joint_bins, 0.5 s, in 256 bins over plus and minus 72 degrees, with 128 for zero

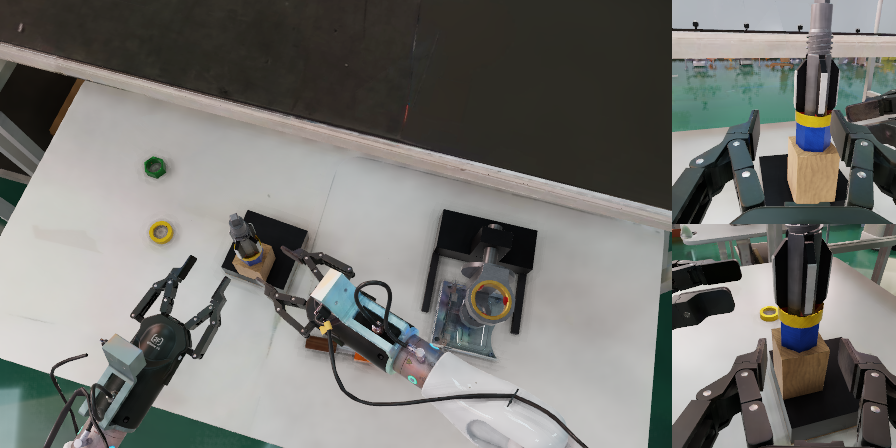R joints 51 -63 -65 71 -31 -22 -27, 436 142 135, 41 87 -27, 91 -42 1, 56. L joints -12 59 46 -37 -34 83 86, 403 234 158, 94 -33 10, -33 -94 2, 58. Camera 232 5 931, 34 7 -94, 20 -98 0

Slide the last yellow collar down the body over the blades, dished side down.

128 128 128 128 128 128 128 150 121 83 136 108 136 103 93 159
